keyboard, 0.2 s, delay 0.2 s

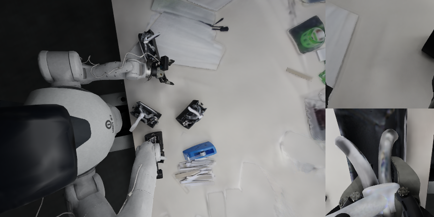R -53 840 -259, 2 94 -34, -99 -2 -12, 14. L 75 815 233, 97 26 -1, 0 -3 -100, 120. Camera 1036, 1 100 3, 100 -1 0

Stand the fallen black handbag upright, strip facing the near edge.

R> f1 x14
